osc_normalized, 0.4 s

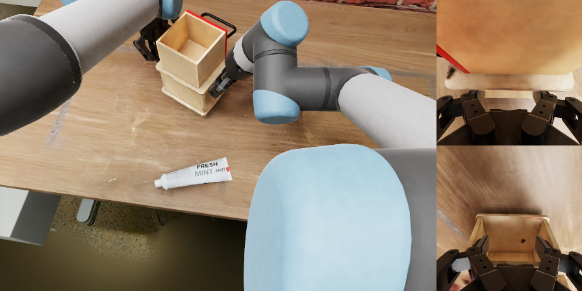R 609 64 98, 19 41 -89, -90 43 1, 68. L 670 196 100, -23 -49 -84, -91 42 0, 68. Camera 143 -2 745, 41 7 -91, 15 -99 -1

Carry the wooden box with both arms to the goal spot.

[-0.076, -0.104, -0.010, -0.002, -0.007, -0.142, -0.60, -0.008, -0.141, -0.007, -0.001, 0.003, -0.137, -0.60]
